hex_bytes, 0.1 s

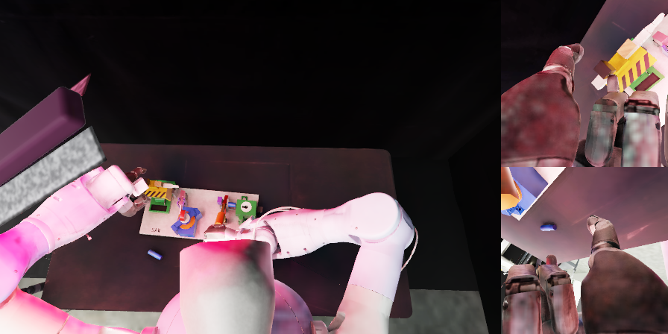R -138 1081 211, -44 86 25, 89 46 -3, 66, tips -60 -51 201, -57 -130 203, -28 -74 101, -8 -76 93, 11 -84 84. L -325 989 398, 44 55 71, -16 82 -54, 48, tips -53 67 197, -51 125 197, -28 79 96, -7 80 91, 12 87 82. Camera 1201, 0 91 41, 100 0 0

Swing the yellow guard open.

80080080080080080042C8008008008008008008008008008008008008008008007E37C783F8037C67DA7EB800800800800800800800800800800800800800800800
